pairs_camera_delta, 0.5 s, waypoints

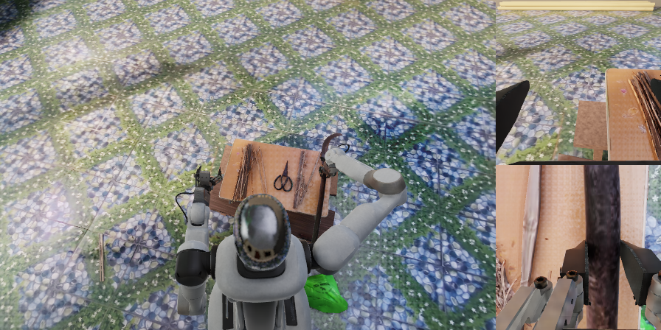R 433 67 1609, 6 34 94, 97 20 -14, 27. L -191 9 1456, 10 -72 69, 99 9 -6, 98. Camera 1479, -2 -49 -87

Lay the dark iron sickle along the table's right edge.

R: position x=+5 y=+4 z=+10 rotation rx=+0.5 ry=-0.1 rz=+0.1 grip=+20
